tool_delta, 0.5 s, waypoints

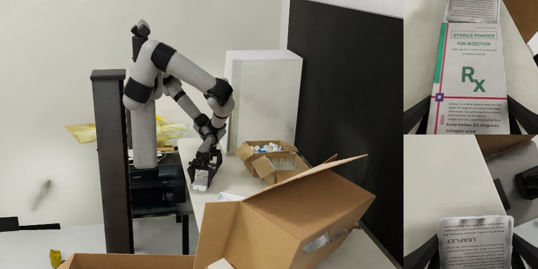R -5 836 1697, -9 94 -32, -97 -1 25, 63. L 27 847 1858, -10 67 -73, -99 0 13, 70. Camera 866, 0 34 94, 100 0 0

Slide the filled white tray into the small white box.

R497499500501500498496 L500500500500500499497
